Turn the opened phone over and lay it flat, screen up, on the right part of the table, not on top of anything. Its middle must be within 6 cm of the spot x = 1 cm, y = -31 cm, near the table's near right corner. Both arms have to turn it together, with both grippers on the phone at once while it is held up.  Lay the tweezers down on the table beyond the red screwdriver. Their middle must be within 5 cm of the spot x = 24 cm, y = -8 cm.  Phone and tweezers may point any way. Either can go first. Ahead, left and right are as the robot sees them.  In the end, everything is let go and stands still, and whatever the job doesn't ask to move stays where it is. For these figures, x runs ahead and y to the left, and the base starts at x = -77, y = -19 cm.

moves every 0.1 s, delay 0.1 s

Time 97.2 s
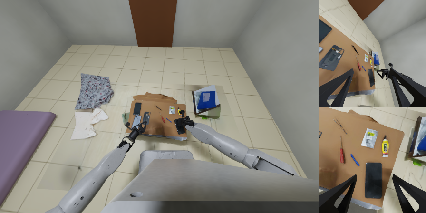C563 R551717322490586550597499523088e631633225 L467681304548522585556418490088e397623170 E500562

R500504497
R500503498
R500502499
R500502500
hold
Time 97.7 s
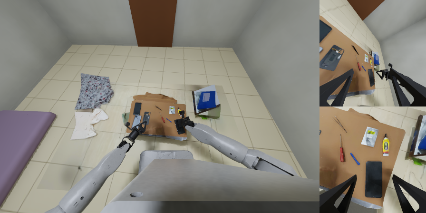C563 R551717321489586549597499523088e631633225 L467681304548522585556418490088e397623170 E500562

hold
hold
hold
hold
hold
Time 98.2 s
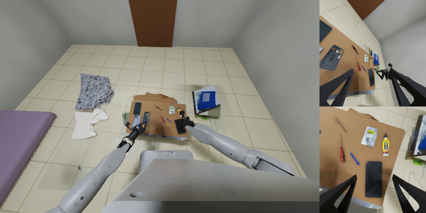C563 R551717321490586549597499523088e631633225 L467681304548522585556418490088e397623170 E500562

hold
hold
hold
hold
hold
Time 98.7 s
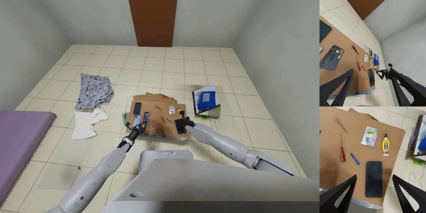C563 R551717321489586549597499523088e631633225 L467681304548522585556418490088e397623170 E500562

done
